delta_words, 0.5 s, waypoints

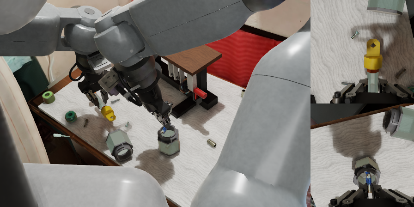R -45 617 546, 18 97 14, -61 0 79, 9. L -233 660 681, -9 98 15, -84 0 -55, 20. Camera 736, -8 70 71, 99 12 0

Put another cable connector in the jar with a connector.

R right 2 down 13 near 2 tipaway 0 open 15 L right 0 close 11
